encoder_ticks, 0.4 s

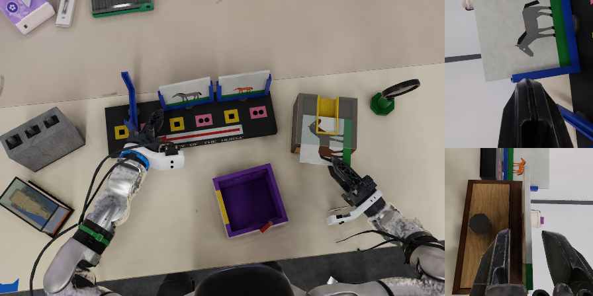R joints -14 -80 57 15 -34 -20 -61, 269 -233 69, 83 56 -1, 1 2 100, 27. L joints -35 51 -39 -4 34 11 -8, 400 110 107, 87 -42 -26, -23 12 -96, 0. Camera 70 17 958, 28 -3 -96, -11 -99 0
1889,1140,2700,2219,1664,1821,1356,27,1648,2628,1601,1999,2437,2175,1955,0

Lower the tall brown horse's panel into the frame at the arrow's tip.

1862,1167,2694,2216,1677,1831,1395,29,1648,2628,1601,1999,2437,2175,1955,0
